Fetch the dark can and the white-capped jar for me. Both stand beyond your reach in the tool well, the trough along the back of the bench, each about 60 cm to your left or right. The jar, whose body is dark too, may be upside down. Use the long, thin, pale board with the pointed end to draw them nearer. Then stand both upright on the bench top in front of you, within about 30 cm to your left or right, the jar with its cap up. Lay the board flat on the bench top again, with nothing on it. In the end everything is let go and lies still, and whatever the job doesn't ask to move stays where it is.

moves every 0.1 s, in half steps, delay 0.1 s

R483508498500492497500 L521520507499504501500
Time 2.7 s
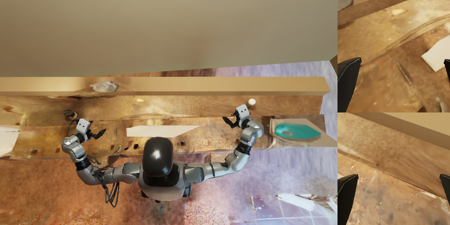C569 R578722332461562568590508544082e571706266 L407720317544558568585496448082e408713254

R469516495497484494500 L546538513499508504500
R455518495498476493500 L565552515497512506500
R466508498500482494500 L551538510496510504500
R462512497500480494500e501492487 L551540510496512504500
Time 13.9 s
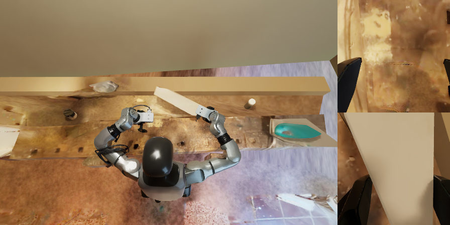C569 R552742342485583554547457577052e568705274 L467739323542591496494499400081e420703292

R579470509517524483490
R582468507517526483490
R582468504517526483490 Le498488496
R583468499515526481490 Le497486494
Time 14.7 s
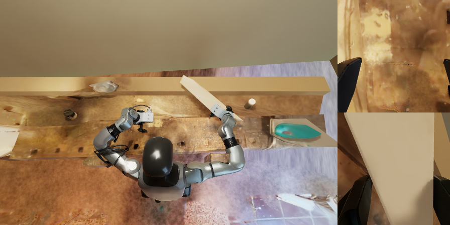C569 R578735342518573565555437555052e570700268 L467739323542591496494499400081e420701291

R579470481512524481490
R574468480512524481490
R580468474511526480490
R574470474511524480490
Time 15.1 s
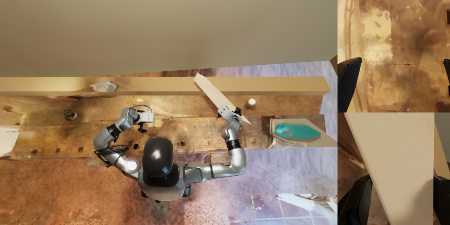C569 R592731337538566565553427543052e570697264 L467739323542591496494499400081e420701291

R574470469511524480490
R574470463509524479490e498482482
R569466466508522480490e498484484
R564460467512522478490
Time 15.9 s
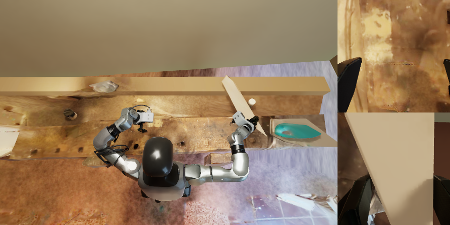C569 R614726323567552554544415527052e570694257 L467739323542591497494500400081e420701291

R561464450504524473490
R555466448501522473490 L500504497
R554472444498522473490
R554474441499524475490
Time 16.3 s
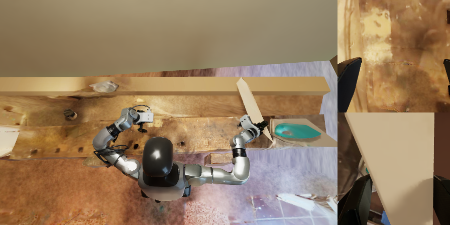C569 R622724314578544545537410522052e571697255 L467739323542591496494499400081e420700291

R535474464500514480490
R529480467500514483490
R526482467498512484490
R526486464498514484490
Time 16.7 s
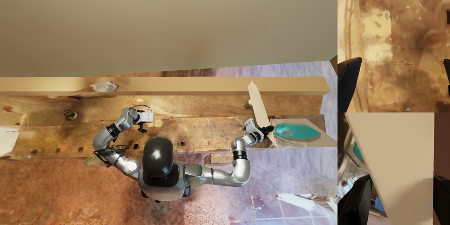C569 R628721307586536537530407520052e571698252 L467739323542591496494499400081e420700291

R523486470497512486490
R519484477498508487490
R518490478497508489490
R518488478498508490490
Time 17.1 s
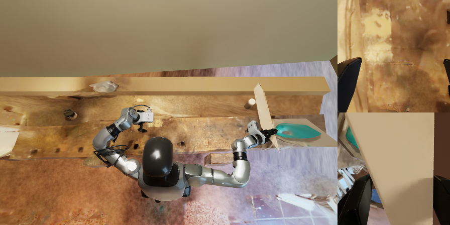C569 R630721304589533533527406519052e571699252 L467739323542591496494499400081e420700291

R516486480497508489490
R516488480497506489490
R515488481498506490490
R511490486498504493490
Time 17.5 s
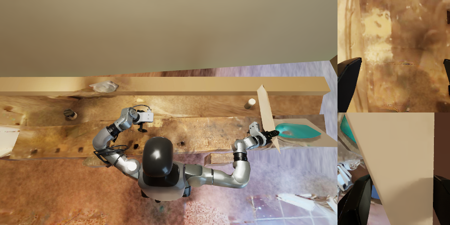C569 R632721301591530530525405519052e571699251 L467739323542591496494499400081e420700291

R508488491498504493490
R507490493497504494490
R507492493
R507494493
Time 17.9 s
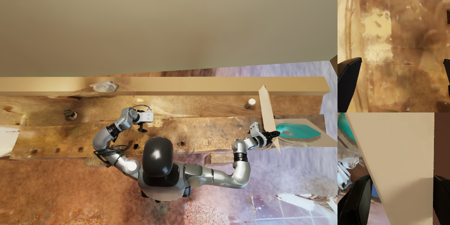C569 R632720301591529529524405519052e571699251 L467739323542591496494499400081e420700291

R506494494
R504494498
R503496500
hold
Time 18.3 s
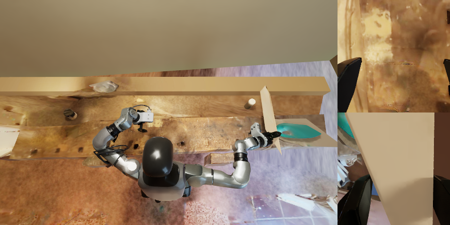C569 R633719300592528528523405519052e571699251 L467739323542591496494499400081e420700291

hold
hold
R500518503492498500490
R503536506483498500490
R503550506476500502490
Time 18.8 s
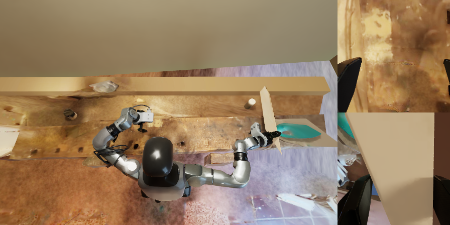C569 R633720301592528529521405523052e571699253 L467739323542591496494499400081e420700291

R504560498472502503490
R496558493473502502490
R487552490476502502490
R476534494486498500490
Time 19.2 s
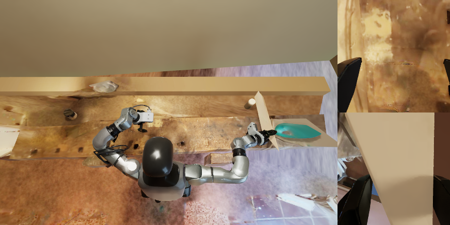C569 R632728303591532525522409535052e571699256 L467739323542591496494499400081e420700291

R467524499492494500490
R465514505499488501490
R465510511504482504490
R465506514506478503490
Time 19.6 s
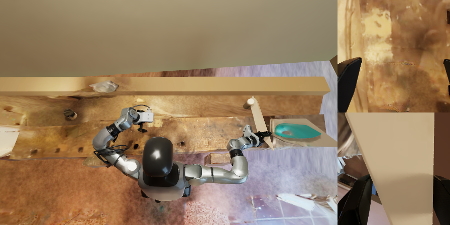C569 R628731302590532528518411541051e571699254 L467739323542591496494499400081e420700291

R462504519509476505490
R462500522509474505490
R464496521507474504490
R464492521507474501490
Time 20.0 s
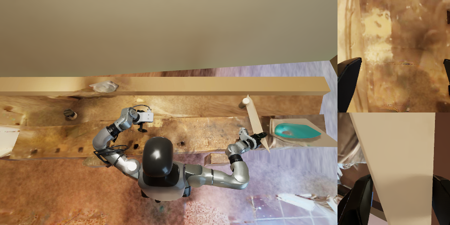C569 R623733302585533540516410542050e571699249 L467739323542591496494499400081e420700291

R465492519507474501490
R465492516504474501490
R464494515504476501490
R461492515501476501490
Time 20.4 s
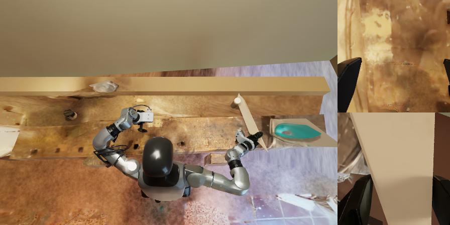C569 R618732304579533552510410542050e570699243 L467739323542591497494499400081e420700291

R461492512501476501490
R462490511500476500490
R461488512501476501490
R459484511499474501490
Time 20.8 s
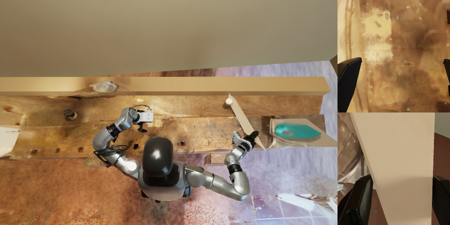C569 R612731305571534561505410544050e569698238 L467739323542591497494499400081e420700291

R458484509496476502490
R456480511496476499490
R456480511496480499490
R465482508497484500490
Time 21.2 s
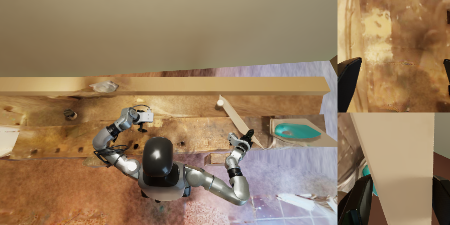C569 R606729307564536568499412547050e567696235 L467739323542591497494499400081e420700291

R462478508494482500490
R456474508491480497490
R468480505494486497490
R480488503499492499490
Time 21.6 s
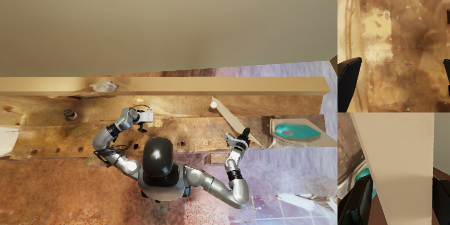C569 R600725308556538573493414550050e566694232 L467739323542591497494499400081e420700291

R496496499
R498500496
R500502494
R500502494
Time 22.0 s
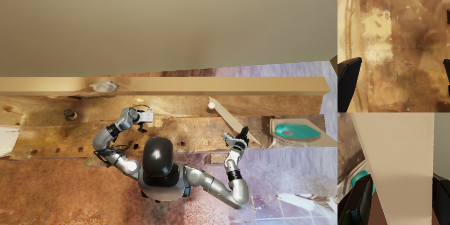C569 R598724309555538575491414550050e566694232 L467739323542591497494499400081e420700291

R501500496
hold
hold
hold
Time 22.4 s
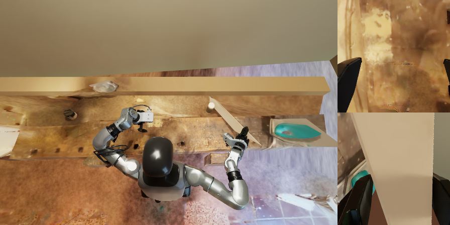C569 R598724309555538575491414550050e565694232 L467739323542591497494499400081e420700291

hold
R516498507503500503490
R533492515506498506490
R546498522514492508490
R550502526520488511490
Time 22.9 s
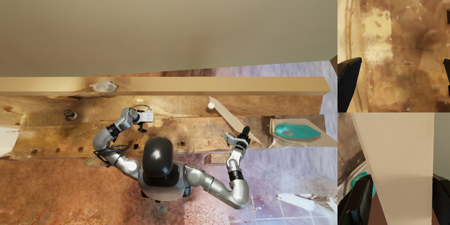C569 R601724310553537576492413548050e566695232 L467739323542591497494499400081e420700291

R549518527524486515490
R549526527526484516490
R549530524527484518490
R549532521527484518490
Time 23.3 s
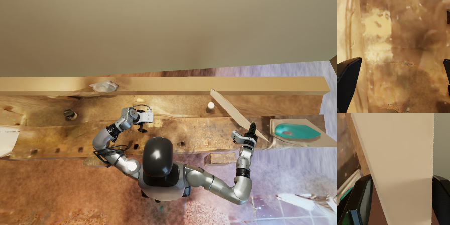C569 R609726317541527587495405531050e569699238 L467739323542591497494499400081e420700291

R537528527520484519490
R526526531512484522490
R502520538498480526490
R484518543488478527490
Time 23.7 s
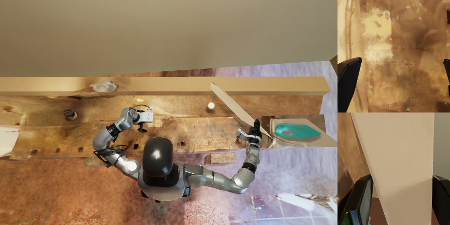C569 R614728324528520594505402519050e571703248 L467739323542591497494499400081e420700291

R463516548477476527490
R452514548472476529490
R468512528479484519490
R462508525479484516490
